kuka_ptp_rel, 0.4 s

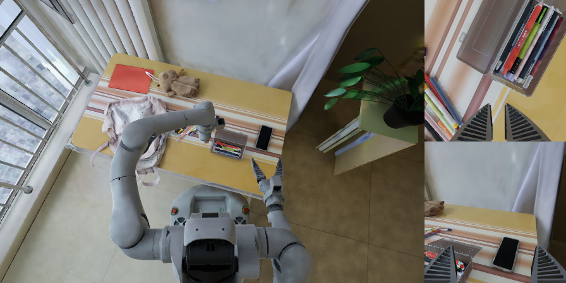R joints -128 3 9 -162 5 -16 6, 335 -265 198, 93 -1 -38, 0 -100 1, 119. L joints -39 16 102 -86 -54 76 -35, 484 23 77, -1 0 -100, -98 -20 0, 20. Camera 52 2 1277, 33 -1 -94, -1 -100 1

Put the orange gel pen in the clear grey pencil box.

L: PTP_REL {A1 0.14, A2 6.16, A3 -1.42, A4 1.27, A5 -17.24, A6 2.85, A7 16.57}
L: GRIP(23.8)
